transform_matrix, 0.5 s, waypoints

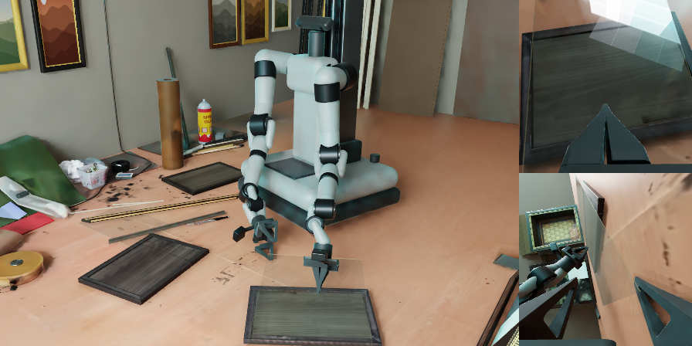R 364 256 52, 19 91 -36, -8 -35 -93, 89. L 392 530 47, 44 41 -80, 68 -73 0, 0. Camera 1256 1504 883, -52 -78 -34, -83 56 0
right matrix: 0.978 -0.082 0.190 0.364 -0.207 -0.352 0.913 0.256 -0.008 -0.932 -0.361 0.052; gripper: 0.089
left matrix: 0.585 0.678 0.445 0.392 0.539 -0.735 0.412 0.530 0.606 -0.001 -0.795 0.047; gripper: 0.000

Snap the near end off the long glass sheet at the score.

right matrix: 0.978 -0.077 0.195 0.365 -0.210 -0.352 0.912 0.260 -0.002 -0.933 -0.360 0.054
left matrix: 0.585 0.678 0.445 0.393 0.540 -0.735 0.410 0.529 0.605 0.000 -0.796 0.047
